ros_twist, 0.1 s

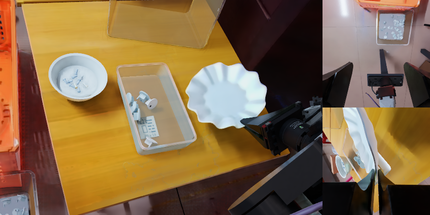R 229 -463 140, 78 -2 -63, -58 -39 -71, 5. L 270 274 310, 47 -1 -88, -1 -100 0, 87. Camera -6 7 704, 43 -40 -81, -30 -91 29

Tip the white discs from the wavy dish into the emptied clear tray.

right_twist: {linear: {x: -0.024, y: -0.126, z: -0.090}, angular: {x: 0.38, y: -0.18, z: -0.34}}
right_gripper: {position: 0.000}
left_twist: {linear: {x: 0.000, y: 0.000, z: 0.000}, angular: {x: 0.00, y: 0.00, z: 0.00}}
left_gripper: {position: 0.087}
